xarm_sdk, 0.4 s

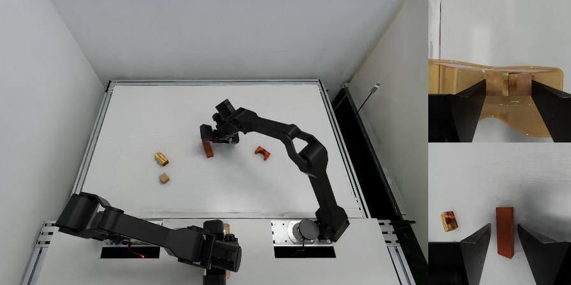R 363 28 29, 8 59 -81, 21 -80 -56, 38. L -85 -10 53, -4 -34 -94, -100 -2 5, 54. Camera -119 10 828, 51 0 -86, 0 -100 0
right.set_servo_cartesian([363.4, 28.3, 28.9, -145.1, -10.9, 7.4])
right.set_gripper_position(380)
left.set_servo_cartesian([-85.3, -10.2, 52.8, 177.2, -19.5, -87.7])
left.set_gripper_position(529)

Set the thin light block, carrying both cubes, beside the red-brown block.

right.set_servo_cartesian([311.8, 7.0, 93.5, -154.4, -17.6, 24.0])
right.set_gripper_position(377)
left.set_servo_cartesian([-68.9, 11.1, 117.8, 177.0, -20.0, -85.9])
left.set_gripper_position(129)
